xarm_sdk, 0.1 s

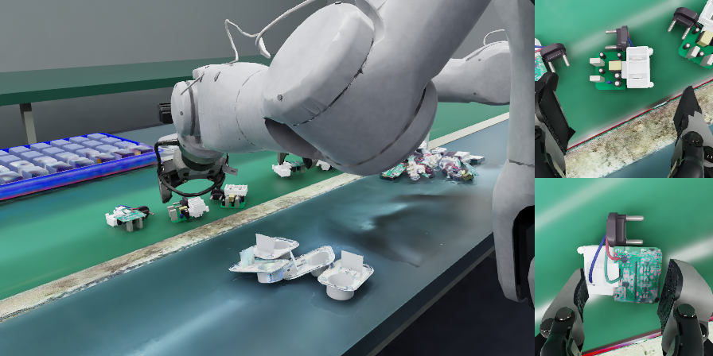R 564 -115 39, 50 -11 -86, -42 -90 -13, 61. L 515 225 72, 65 -31 -69, -43 -90 0, 89. Camera -154 734 355, 65 -69 -31, -73 -69 0
right.set_servo_cartesian([564.4, -115.3, 39.2, -171.3, -29.6, -29.6])
right.set_gripper_position(433)
left.set_servo_cartesian([515.1, 224.9, 71.9, -180.0, -46.0, -25.2])
left.set_gripper_position(627)

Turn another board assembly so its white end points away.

right.set_servo_cartesian([565.1, -118.1, 32.7, -171.5, -29.7, -29.7])
right.set_gripper_position(334)
left.set_servo_cartesian([515.1, 225.2, 72.0, -180.0, -46.0, -25.2])
left.set_gripper_position(637)
